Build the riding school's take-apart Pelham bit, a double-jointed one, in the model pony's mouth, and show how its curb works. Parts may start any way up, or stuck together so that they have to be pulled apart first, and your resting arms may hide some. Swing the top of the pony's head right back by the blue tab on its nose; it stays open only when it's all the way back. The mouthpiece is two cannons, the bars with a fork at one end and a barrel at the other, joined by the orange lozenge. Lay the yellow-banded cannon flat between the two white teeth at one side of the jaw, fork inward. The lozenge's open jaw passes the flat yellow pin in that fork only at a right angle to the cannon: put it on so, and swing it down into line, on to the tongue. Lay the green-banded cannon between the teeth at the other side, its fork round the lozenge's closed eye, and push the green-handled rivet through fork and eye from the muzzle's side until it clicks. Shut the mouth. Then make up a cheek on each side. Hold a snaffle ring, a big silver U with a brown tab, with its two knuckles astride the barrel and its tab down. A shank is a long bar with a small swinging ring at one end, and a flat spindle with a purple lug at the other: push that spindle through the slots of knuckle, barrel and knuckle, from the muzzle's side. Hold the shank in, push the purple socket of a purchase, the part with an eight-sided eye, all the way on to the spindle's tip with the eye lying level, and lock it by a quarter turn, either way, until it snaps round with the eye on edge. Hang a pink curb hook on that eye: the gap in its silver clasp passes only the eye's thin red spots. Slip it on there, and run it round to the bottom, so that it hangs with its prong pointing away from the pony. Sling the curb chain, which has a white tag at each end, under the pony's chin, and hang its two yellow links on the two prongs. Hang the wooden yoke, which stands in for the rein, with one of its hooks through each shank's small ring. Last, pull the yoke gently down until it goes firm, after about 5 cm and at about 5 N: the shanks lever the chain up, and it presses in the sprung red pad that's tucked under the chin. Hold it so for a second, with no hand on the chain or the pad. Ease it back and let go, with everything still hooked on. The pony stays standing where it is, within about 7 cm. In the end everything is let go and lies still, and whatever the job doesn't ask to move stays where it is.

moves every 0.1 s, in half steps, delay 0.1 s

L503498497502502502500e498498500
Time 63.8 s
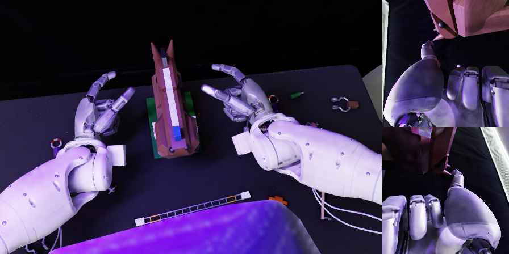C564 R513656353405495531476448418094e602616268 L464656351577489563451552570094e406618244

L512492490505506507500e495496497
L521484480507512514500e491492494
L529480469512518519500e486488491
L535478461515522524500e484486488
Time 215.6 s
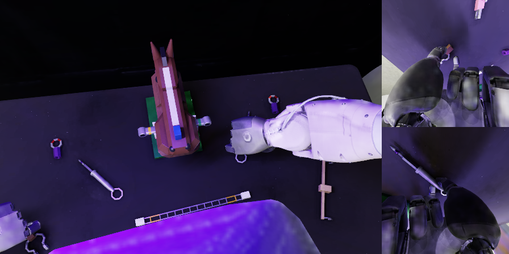C564 R537697331507594534597501476011e587585283 L403690276481596520572500570029e401564244

L500506500
L500506500498500500500e471510463
L500508500e466512458
L500506500
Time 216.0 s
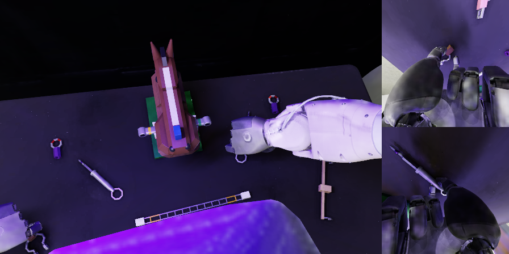C564 R537697331507594534597501476011e587585283 L404692275481596519572501569029e398565241

L500506498
L500508500
L500508500e487510485
L500506500e486510481
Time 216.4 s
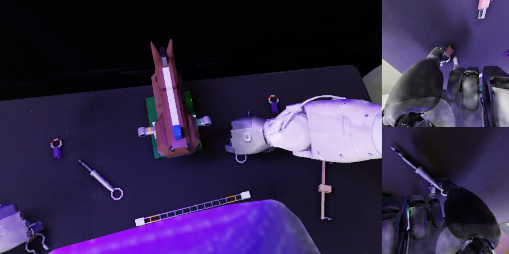C564 R537697331507594534597501476011e587585283 L404693275481596519572501570029e397567240

L500506500
L500504498
L500504500
L500506500
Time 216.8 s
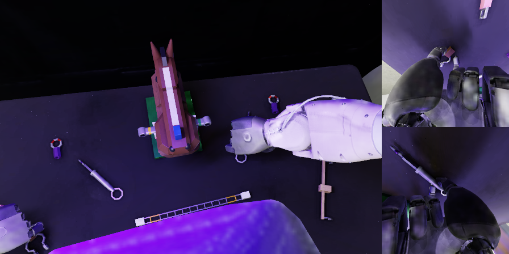C564 R537697331507594534597501476011e587585283 L404694275481596519572501570029e395568237

L500508500
L500508500e492510490
L500506500e490510488
L500506498
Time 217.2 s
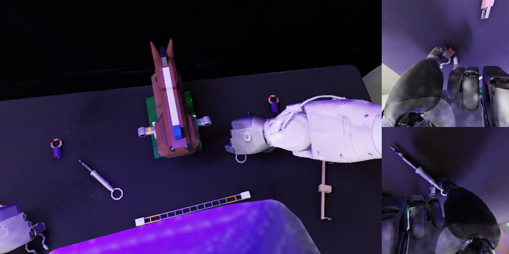C564 R537697331507594534597501476011e587585283 L404696275481596519572501570029e394570236

L500506498
L498506500500500498493
L498506500500500498493
L500506500
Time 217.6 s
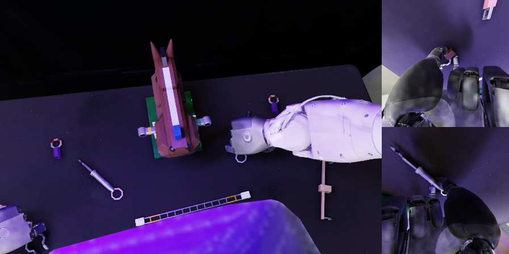C564 R537697331507594534597501476011e587585283 L404697275482597519572500570026e393572236

L502506500
L500504500
L500502500
L500502500500500500494
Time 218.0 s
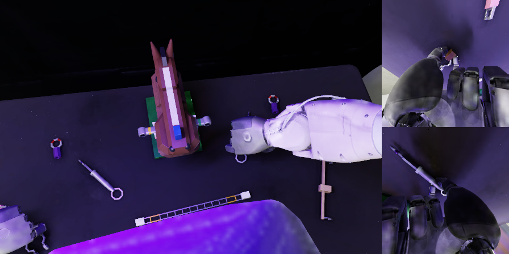C564 R537697331507594534597501476011e587585283 L404698275482597519572500570024e393573236

L500504500500500500494
hold
hold
hold
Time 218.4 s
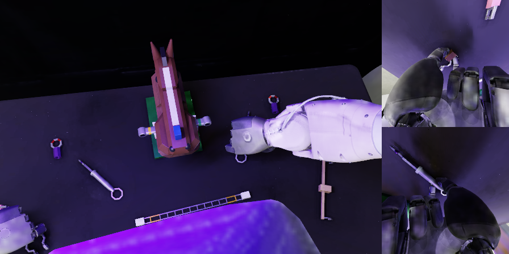C564 R537697331507594534597501476011e587585283 L404698275482597519572500570018e393573236

hold
L500500500500500500489
L500500500500500500489
hold
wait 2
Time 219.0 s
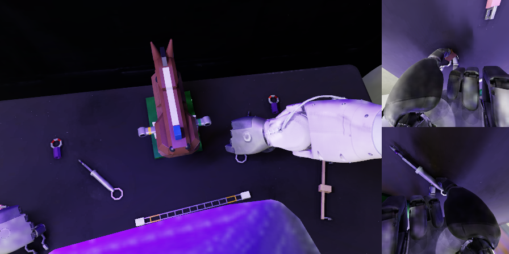C564 R537697331507594534597501476011e587584283 L404698275482597519572500570013e393573236

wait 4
R500482500
R500464500
R502458502
R502458502
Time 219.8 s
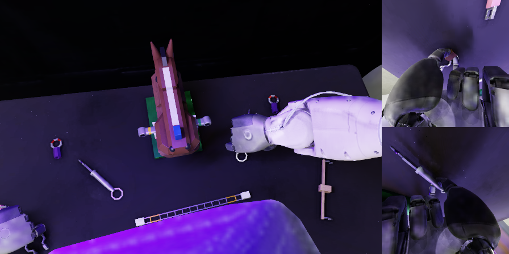C564 R536692331507594534597501477011e589581283 L404698275482597519572500570013e393573236

R502476502
R502494502
hold
hold
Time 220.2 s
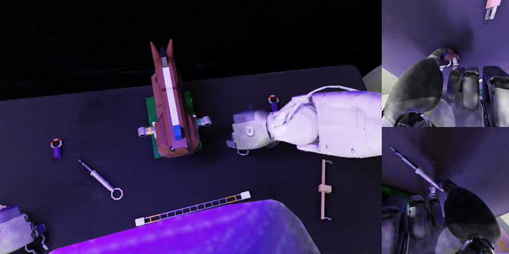C564 R536688331507594534597501477011e590578282 L404698275482597519572500570013e393572236

L503468503498498498490
L509438506497496495490
L515456514498496491490
L519484516498494489490
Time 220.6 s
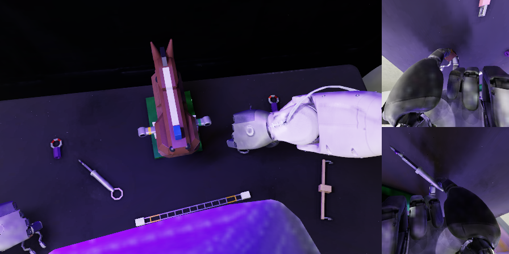C564 R537688331507594534597501477011e590578282 L405692276483597517570500571013e394567235

L521494517496492489490e492508488
L521494515495494487490e487512483
L518494512496494489490
L519496514496494489490
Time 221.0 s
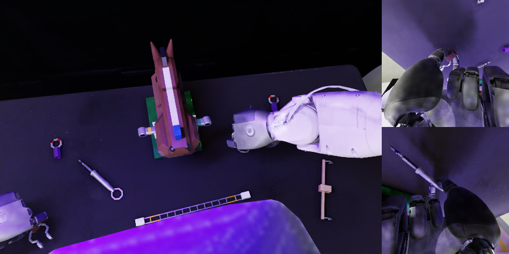C564 R537688331508594534597501477011e590578282 L410689280492599513566495575013e393568233

L521498517497492487490e487518485
L521498515497492487490e483524476
L519498514497492487490
L518500512496494489490
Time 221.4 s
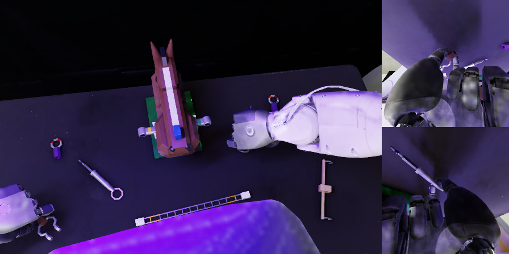C564 R537688331508594534597501477011e590578282 L414688283500599511562491578012e391571232

L520500512496494489490
L521498515496494489490e489522483
L521498515496494489490e486526479
L519498514495492487490
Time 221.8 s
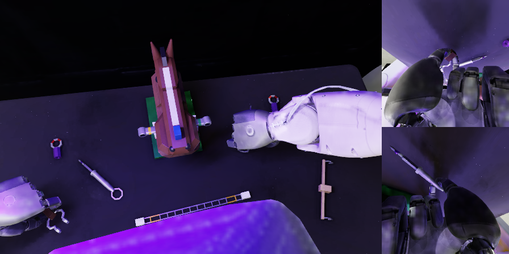C564 R537688331508594534597501477011e590578282 L418688286508599508557489581012e391574231

L518498512496494489490
L520498512496494489490
L521498515497492487490
L521498515497492487490e497520497
